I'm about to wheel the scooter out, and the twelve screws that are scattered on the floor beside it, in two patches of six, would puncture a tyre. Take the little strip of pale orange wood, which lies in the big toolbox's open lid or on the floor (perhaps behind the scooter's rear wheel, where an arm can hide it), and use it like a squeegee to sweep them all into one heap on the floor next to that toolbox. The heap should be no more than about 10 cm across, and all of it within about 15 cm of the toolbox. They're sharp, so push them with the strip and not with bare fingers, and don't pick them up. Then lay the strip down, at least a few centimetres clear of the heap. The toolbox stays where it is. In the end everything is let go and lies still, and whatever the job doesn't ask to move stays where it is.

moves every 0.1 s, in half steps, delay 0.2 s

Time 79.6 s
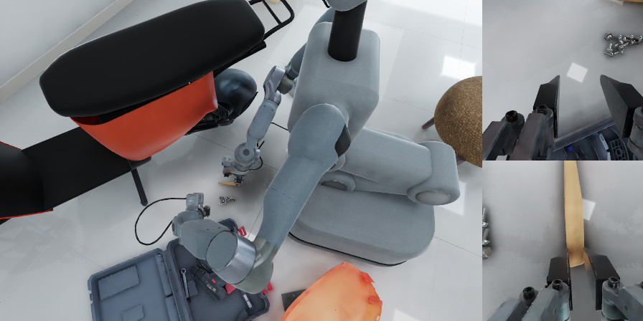C560 R494811395489599501510500600014e543706469 L457777352501585553600499498036e501646271

R498500499500498500509
R500500500500500500506
hold
hold
hold
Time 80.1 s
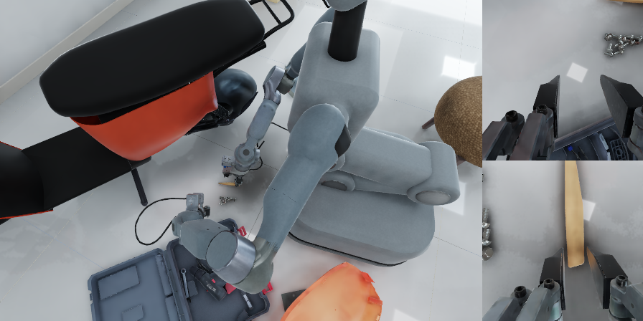C560 R494811395488599501509500600022e543705470 L457777352501585553600499498036e501646271

R499474502500500500514 L500500500500500500540
R501448503500500500514 L500500500500500500540
R497432510499498502540 L500500500500500500540
R496432518497498501540 L500500500500500500535
R496444520497500501540 L500500500500500500524
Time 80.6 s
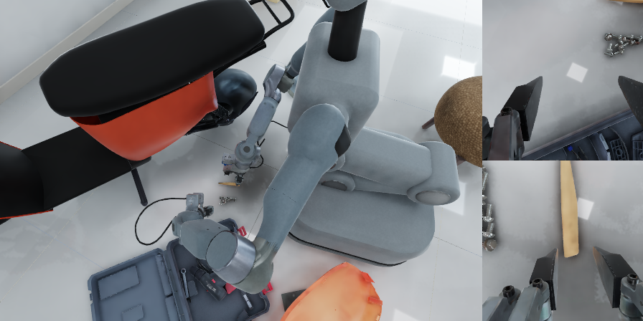C560 R495803396489599501509500600045e543704472 L457777352501585553600499498078e501646271

R494452517499500502539 L500500500500500500512
R498460514499500502527
R496466511499500502514
R498472512e482480524
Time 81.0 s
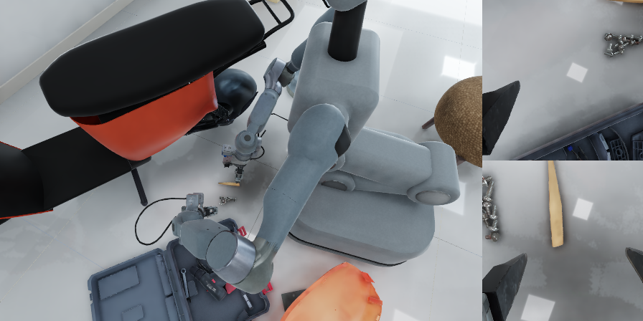C560 R495794400489599501509500600099e543702478 L457777352501585553600499498101e501646271

R497476510e478478522
R494482511
R499486508
R499486508
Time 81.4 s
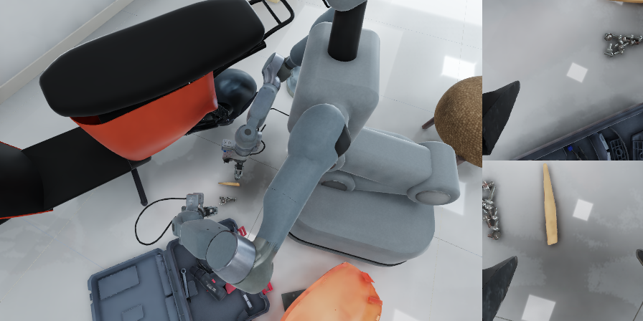C560 R494789402488599501509500600102e541699482 L457777352501585553600499498101e501646271

R499484508e482482515
R498484506e478478516
R496490505
R499496502
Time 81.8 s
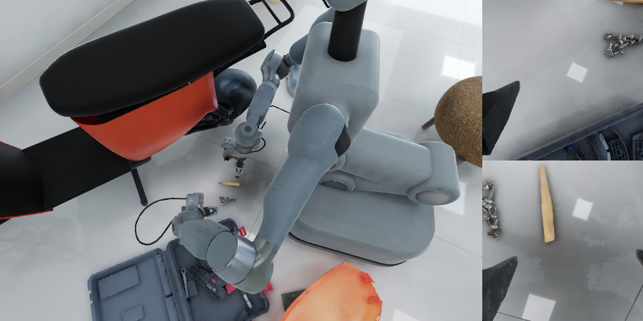C560 R495787403488599501509500600102e540697484 L457777352501585553600499498101e501646271

hold
hold
hold
hold
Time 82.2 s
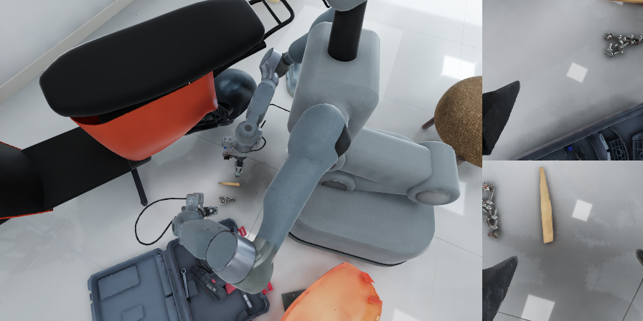C560 R495786403488599501509500600102e538696485 L457777352501585553600499498101e501646271

hold
hold
hold
hold
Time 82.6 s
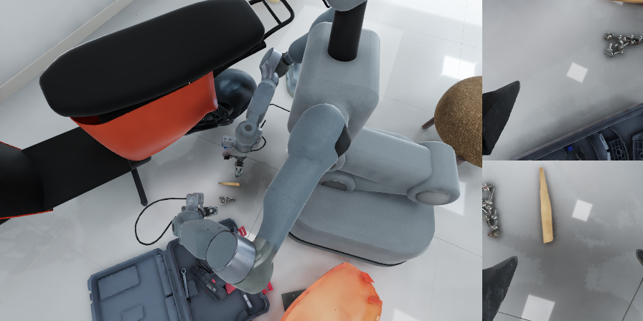C560 R495786404488599501509500600102e538696485 L457777352501585553600499498101e501646271

hold
hold
hold
hold
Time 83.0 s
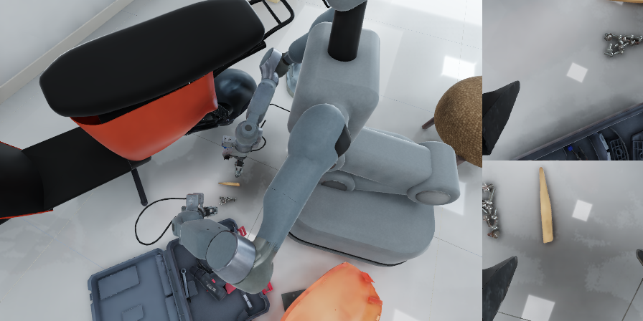C560 R495786404488599501509500600102e538696485 L457777352501585553600499498101e501646271

hold
hold
hold
hold
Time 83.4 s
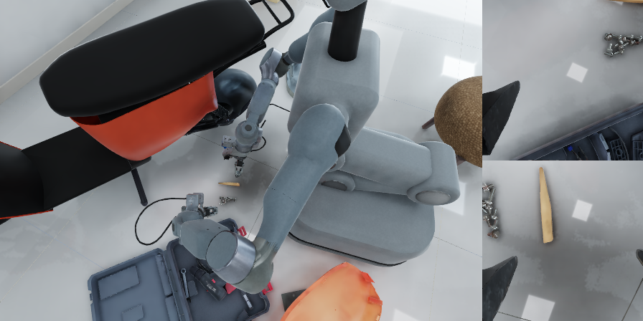C560 R495786404488599501509500600102e538696485 L457777352501585553600499498101e501646271

done
